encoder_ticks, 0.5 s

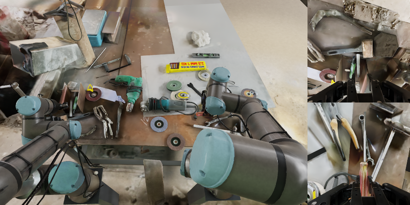R joints 73 -104 139 -125 -90 -115, 344 -297 97, 0 0 -100, -99 -13 0, 20. L joints 90 -107 151 -165 -85 -9, 377 489 131, 51 10 -86, -19 98 0, 30. Camera -160 -17 969, 55 0 -83, -2 -100 -1
2877,864,3630,625,1025,743,20,3072,831,3768,175,1086,1941,30

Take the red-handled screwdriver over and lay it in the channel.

2876,860,3625,633,1025,742,0,3071,813,3766,195,1087,1939,30
